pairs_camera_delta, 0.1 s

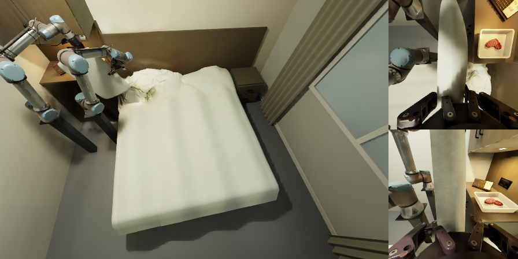R -902 -612 1620, -84 37 38, -15 -85 50, 74. L -1020 -696 1430, 13 48 86, -14 -85 50, 44. Camera 1695, 4 -51 -86

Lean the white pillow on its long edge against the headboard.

R: position x=-2 y=+0 z=+1 rotation rx=-0.1 ry=-0.1 rz=+0.0 grip=-41 | L: rotation rx=+0.0 ry=+0.1 rz=+0.0 grip=-39
